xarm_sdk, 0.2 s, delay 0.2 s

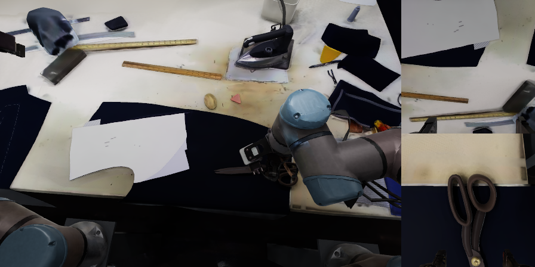R 279 -155 98, 0 0 -100, -99 15 0, 66. L 375 442 428, 47 0 -88, 1 100 0, 88. Camera 69 -6 745, 41 8 -91, 8 -100 -6
right.set_servo_cartesian([278.9, -155.2, 98.0, 179.9, -0.1, -98.8])
right.set_gripper_position(636)
left.set_servo_cartesian([374.9, 441.9, 427.5, 179.7, 28.3, 179.3])
left.set_gripper_position(850)

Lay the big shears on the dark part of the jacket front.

finish()
